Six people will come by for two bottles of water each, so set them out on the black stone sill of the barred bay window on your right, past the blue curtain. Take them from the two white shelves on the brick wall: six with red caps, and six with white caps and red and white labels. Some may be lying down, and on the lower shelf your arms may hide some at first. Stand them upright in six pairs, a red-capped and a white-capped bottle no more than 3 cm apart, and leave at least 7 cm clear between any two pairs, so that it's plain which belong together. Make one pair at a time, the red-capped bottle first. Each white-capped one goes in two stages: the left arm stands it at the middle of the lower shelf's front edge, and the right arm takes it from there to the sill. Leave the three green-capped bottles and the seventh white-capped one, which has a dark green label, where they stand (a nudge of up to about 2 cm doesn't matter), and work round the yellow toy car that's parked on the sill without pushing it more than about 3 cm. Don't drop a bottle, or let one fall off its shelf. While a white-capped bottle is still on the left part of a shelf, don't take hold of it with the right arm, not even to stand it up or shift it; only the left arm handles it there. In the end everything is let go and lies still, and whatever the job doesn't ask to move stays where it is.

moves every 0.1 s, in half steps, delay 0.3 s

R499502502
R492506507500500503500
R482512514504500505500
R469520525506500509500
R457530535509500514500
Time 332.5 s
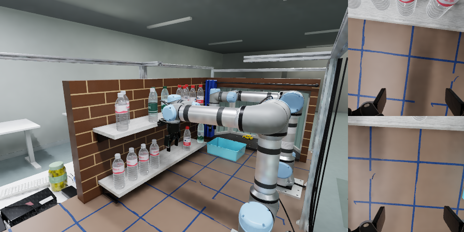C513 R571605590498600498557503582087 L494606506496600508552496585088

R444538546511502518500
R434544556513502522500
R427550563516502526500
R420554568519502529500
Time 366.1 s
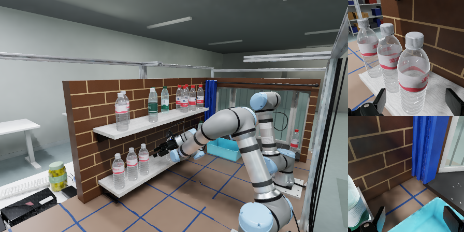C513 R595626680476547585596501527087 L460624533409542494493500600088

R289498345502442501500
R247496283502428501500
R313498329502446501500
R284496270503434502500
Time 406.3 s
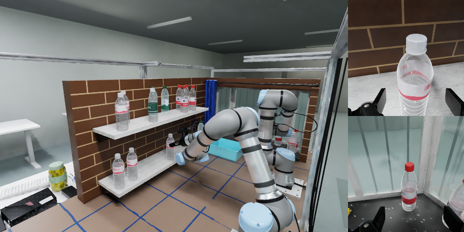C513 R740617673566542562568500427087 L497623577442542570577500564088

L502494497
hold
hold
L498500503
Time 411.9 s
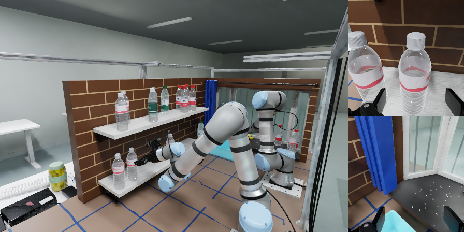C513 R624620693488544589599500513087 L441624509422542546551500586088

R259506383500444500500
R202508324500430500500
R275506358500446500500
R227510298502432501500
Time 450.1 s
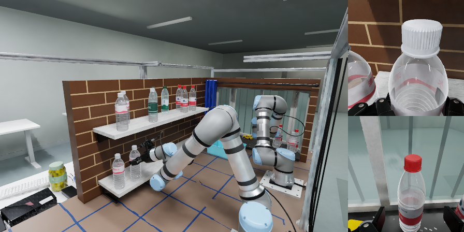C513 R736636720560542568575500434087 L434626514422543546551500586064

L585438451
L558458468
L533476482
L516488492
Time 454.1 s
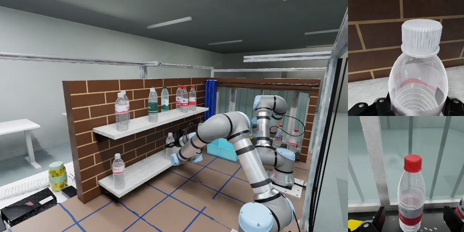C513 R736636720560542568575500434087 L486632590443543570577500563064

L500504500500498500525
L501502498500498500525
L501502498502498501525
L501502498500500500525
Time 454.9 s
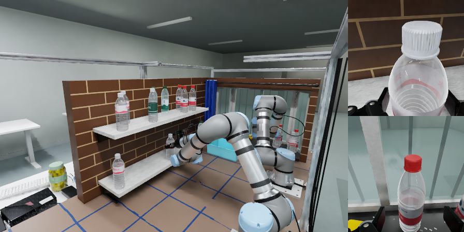C513 R736636720560542568575500434087 L487633589442542570577500564088

L595400384
L574422408
L576422407
L554446433
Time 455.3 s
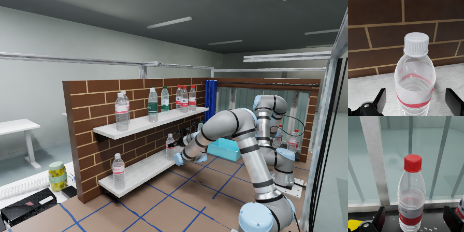C513 R736636720560542568575500434087 L495624579442542570577500564088

L539462454
L523478472
L513488485
L506494492
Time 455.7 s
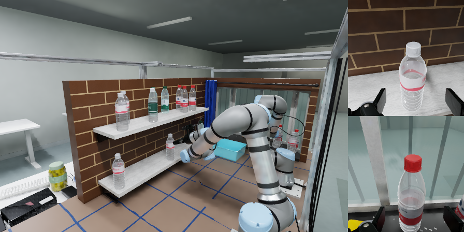C513 R736636720560542568575500434087 L503616569442542570577500564088

L504496495
hold
hold
hold
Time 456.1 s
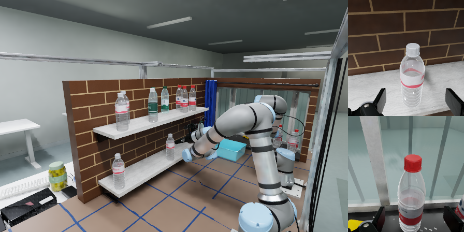C513 R736636720560542568575500434087 L505614567442542570577500564088

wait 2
L484504495
L443510476498496499500
L384518442498492499500
L317528398497488498500
L259536349497482498500
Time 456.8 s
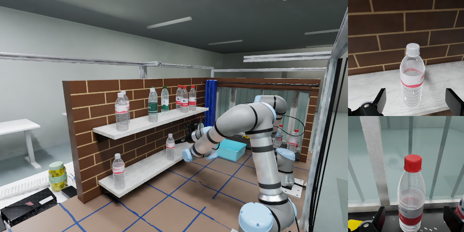C513 R736636720560542568575500434087 L504614567442542570577500564088

L299528368498486499500
L276530329498482499500
L336520368500486500500
L311524325500484500500
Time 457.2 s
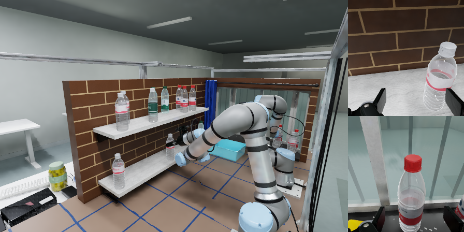C513 R736636720560542568575500434087 L482618554439544566573500568088

L295524283500480500500
L333520316500484500500
L327520282502482501500
L379514337502486501500
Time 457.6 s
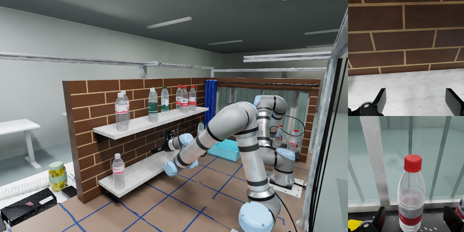C513 R736636720560542568575500434087 L459621536435544561569500573088

L377514313502486501500
L384512303502484504500
L392510305502484504500
L417506335502488504500
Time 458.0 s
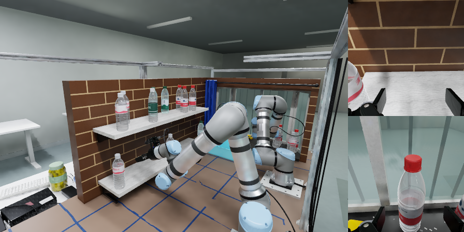C513 R736636720560542568575500434087 L440623512431544557563500577088

L445504385500492503500
L469502430
L484500464
L493500482
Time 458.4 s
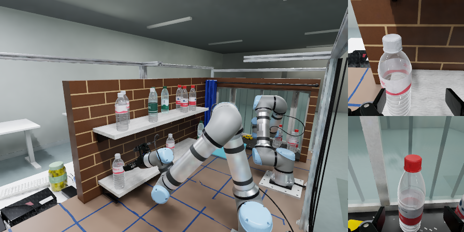C513 R736636720560542568575500434087 L429624493427543553559500581088

L496500492
L498500496
hold
hold
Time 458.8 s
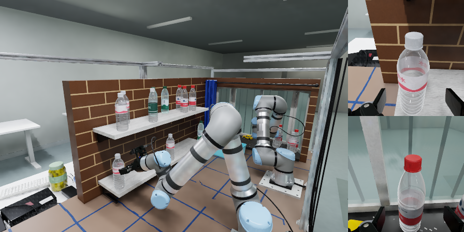C513 R736636720560542568575500434087 L426624486426543552558500581088

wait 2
R467500501500492500500
R379494496499476502500
R255490479499450502500
R271488478499454502500
R169484444499432502500
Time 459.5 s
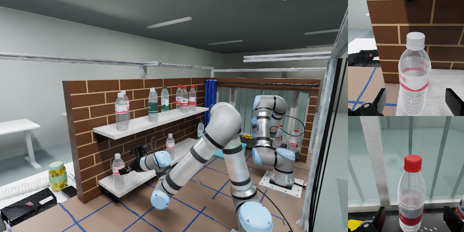C513 R734636720559542569576500435087 L426624486426542552558500581088

R240488449499446502500
R151484398497424500500
R227488412497440500500
R297492428498454499500
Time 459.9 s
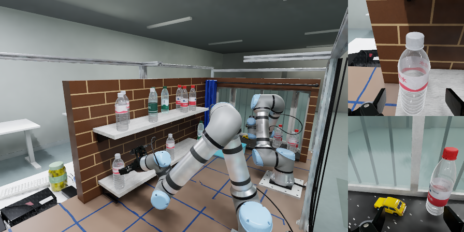C513 R702635717542543580589500454087 L426624486426542552558500581088

R236490376498438499500
R295492397500452500500
R219490329500430500500
R281492359500444500500
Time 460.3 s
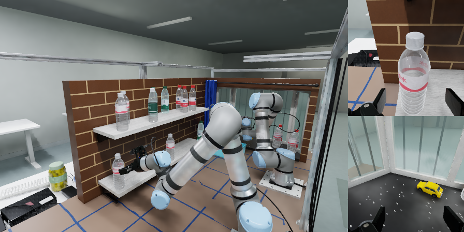C513 R671633707521544587597500476087 L426624486426542552558500581088

R250492310500432500500
R317494351500448500500
R315494330500444500500
R351496349500454500500
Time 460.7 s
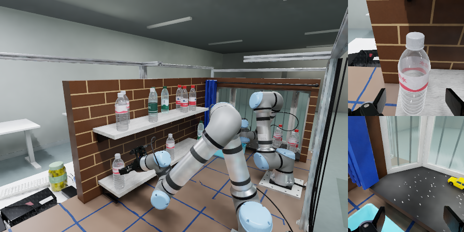C513 R641632690499544590600500502087 L426624486426542552558500582088

R392498387500466500500
R432498423500478500500
R463500458500488500500
R481500479500494500500
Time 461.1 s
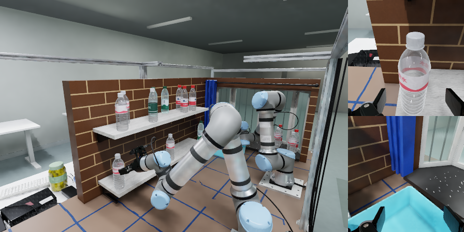C513 R620631671479544588597500523087 L426624486426542552558500582088

R491500489
R495500494
hold
hold
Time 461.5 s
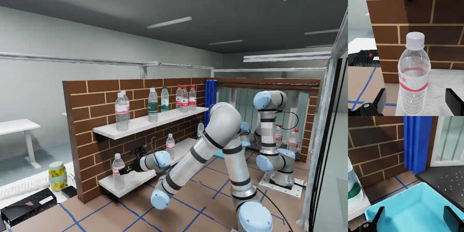C513 R615631666475544587596500528087 L426624486426542552558500582088

hold
hold
R486500499500496500500
R437498491500486500500
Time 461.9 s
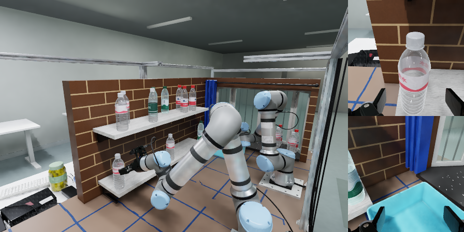C513 R615631665475544586596500528087 L426624486426542552558500582088

R366494474500468500500
R280490445500450500500
R200486402500432500500
R246488411500442500500
R202486366500432500500
R280490391500448500500
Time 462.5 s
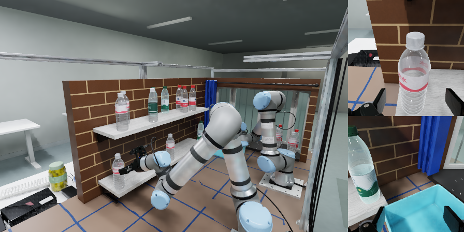C513 R597630662462543582591500542087 L426624486426542552558500581088

R233486340500436500500
R298490370500452500500
R253486309500438500500
R313490346500452500500
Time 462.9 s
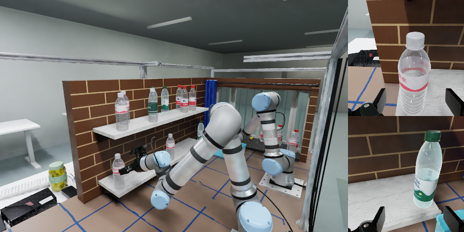C513 R564628648442543569577500564087 L426624486426542552558500581088

R278488288500440500500
R334492334500454500500
R312490283500446500500
R362492332500460500500
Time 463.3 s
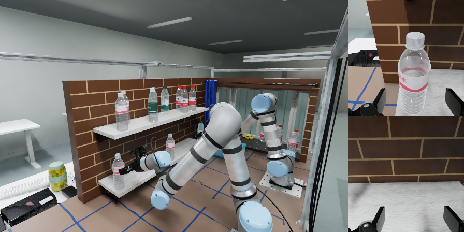C513 R538627628428543554560500580087 L426624486426542552558500581088

R353490298499454502500
R365490295499456502500
R386492317499460502500
R419496367500472500500
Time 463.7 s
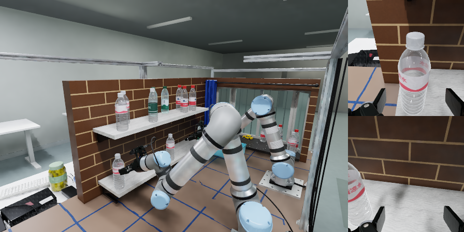C513 R519626607419543541545500589087 L426624486426542552558500581088

R451498417500482500500
R475500457500490500500
R488502479
R494502491
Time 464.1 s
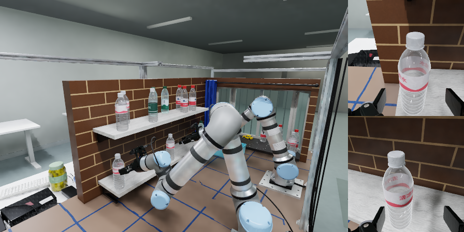C513 R505624585413542526529500596087 L426624486426542552558500581088

R496502495
hold
hold
hold
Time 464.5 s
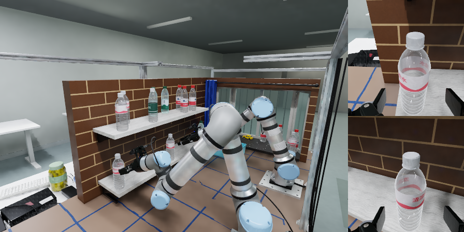C513 R503624582413542524527500596087 L426624486426542552558500581088

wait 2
R476510509
R423532523
R374556534
R361566534
R390554526
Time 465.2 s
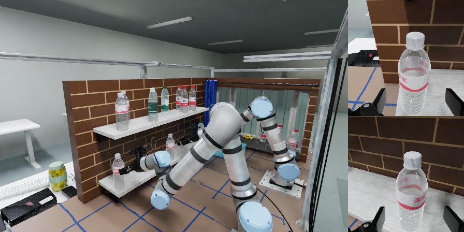C513 R502625582413542524527500596087 L426624486426542552558500581088

R427538516
R461522509
R482510504
R492504501
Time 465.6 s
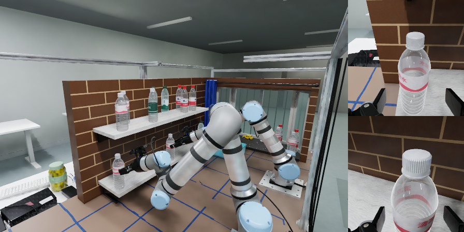C513 R488631586413542524527500596087 L426624486426542552558500581088

hold
hold
hold
hold
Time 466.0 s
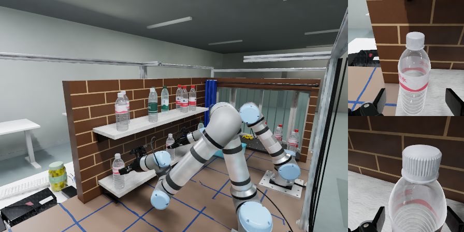C513 R484633587413542524527500596087 L426624486426542552558500581088

hold
hold
hold
hold
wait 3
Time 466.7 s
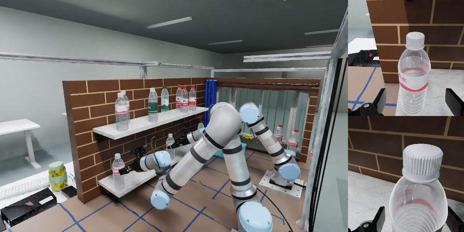C513 R484634586413543524527500596087 L426624486426542552558500581088

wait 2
R499502502500500500460
R499502502500500500460
R499502502500500500460
hold
R499502502500500500460
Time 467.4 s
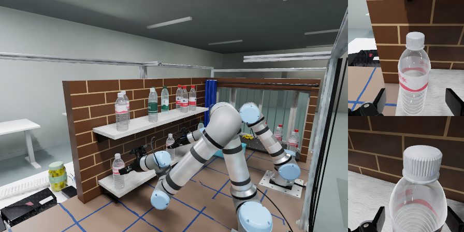C513 R484633586413542524527500596087 L426624486426542552558500581088

R499504502500500500460
R506486499501500498460
R512468497501500498460
R547446487501500498460
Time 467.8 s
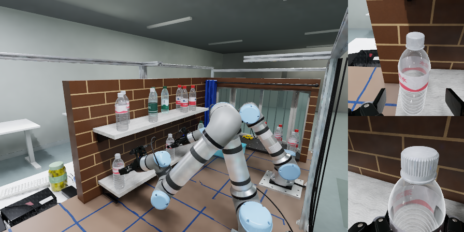C513 R484633586412542524527500596064 L426624486426542552558500581088

R578424478
R606410471
R623406464
R633404461
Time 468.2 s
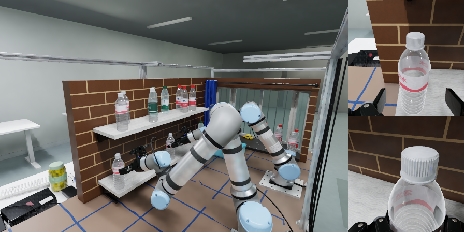C513 R487630586413543524527500596063 L426624486426542552558500581088

R638404460
R638404460
R641404459
R641404459
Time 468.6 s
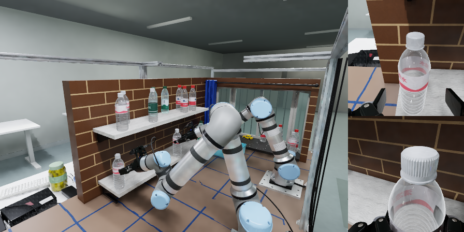C513 R502619582413543524527500596063 L426624486426542552558500581088

R641404459
R641404459
R641406459
R642406458
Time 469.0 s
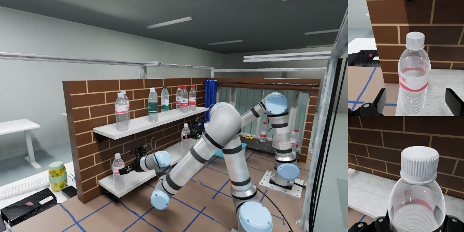C513 R518607577413543524527500596063 L426624486426542552558500581088

R642406458
R608428467
R574452477
R542472486
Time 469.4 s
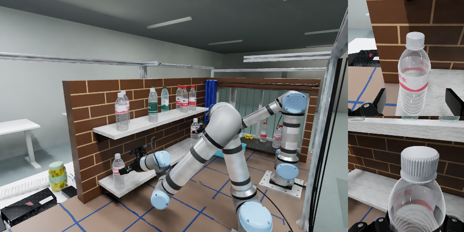C513 R535596572413543524527500596063 L426624486426542552558500581088

R523486492
R511492495
R507494498
R504496498
